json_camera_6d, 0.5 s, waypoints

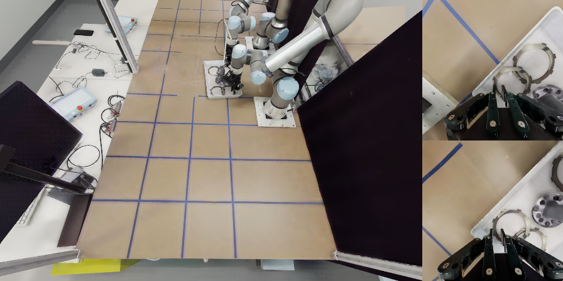R 137 -606 1317, -3 47 88, -63 68 -38, 23. L 159 -356 1184, 2 44 90, -75 -58 30, 18. Camera 914, 3 -47 -88
{"right": {"position": [0.137, -0.606, 1.317], "rotation": [0.774, 0.572, -0.272, -0.632, 0.676, -0.380], "gripper": 0.023}, "left": {"position": [0.159, -0.356, 1.184], "rotation": [-0.659, 0.679, -0.324, -0.752, -0.585, 0.305], "gripper": 0.018}}

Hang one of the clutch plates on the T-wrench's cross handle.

{"right": {"position": [0.138, -0.605, 1.324], "rotation": [0.775, 0.571, -0.270, -0.631, 0.676, -0.380], "gripper": 0.023}, "left": {"position": [0.165, -0.352, 1.189], "rotation": [-0.633, 0.678, -0.374, -0.774, -0.570, 0.276], "gripper": 0.018}}
